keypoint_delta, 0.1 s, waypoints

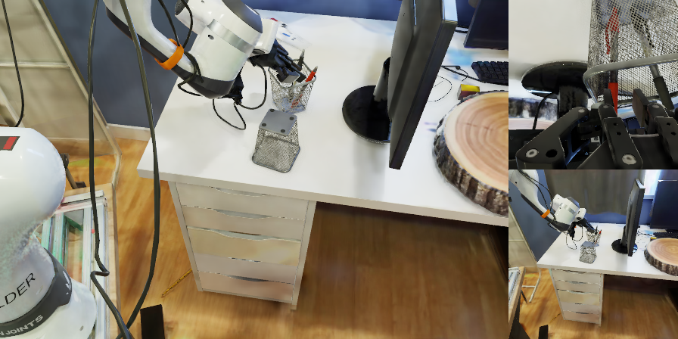R 106 625 824, 70 68 24, -25 -8 96, 26. Camera 745, 0 77 64, 100 0 0

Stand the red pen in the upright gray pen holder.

R491480500500500496496500504
